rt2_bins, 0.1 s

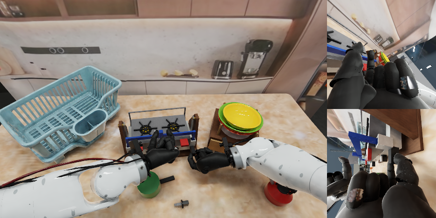R 466 -117 54, 65 42 -64, 45 -88 -12, 15, tips -1 -138 182, -3 -158 180, -10 -140 106, 3 -137 95, 18 -130 87. L 462 2 200, 96 13 -25, 13 -99 1, 24, tips -4 138 180, -2 171 178, -15 141 92, 4 140 85, 17 139 82. Camera 92 -13 692, 70 2 -71, 2 -100 -1

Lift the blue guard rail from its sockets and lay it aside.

0 128 128 128 128 128 128 255 128 128 128 128 128 128 128 128 128 128 128 128 128 128 128 128 128 128 128 128 128 180 128 128 128 128 128 128 128 128 128 128 128 128 128 128 128
